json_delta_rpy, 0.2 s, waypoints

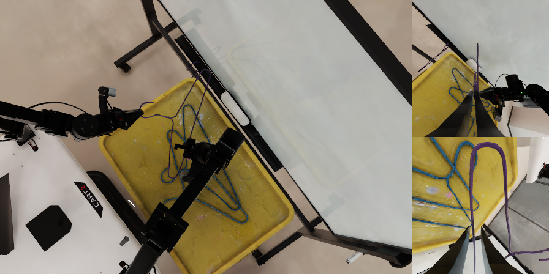R 389 -87 52, -18 61 -77, -55 59 60, 20. L 330 57 172, 89 -22 -39, 18 -62 76, 5. Camera 279 -311 1304, 13 16 -98, 77 -64 0

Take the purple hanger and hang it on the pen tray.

{"right": {"position": {"x": 0.0, "y": -28.0, "z": 20.5}, "rotation": {"roll": -1.4, "pitch": -1.6, "yaw": 3.8}, "grip": 0.23}, "left": {"position": {"x": 3.8, "y": 12.8, "z": 1.9}, "rotation": {"roll": 2.3, "pitch": 2.0, "yaw": -1.9}, "grip": 0.00}}
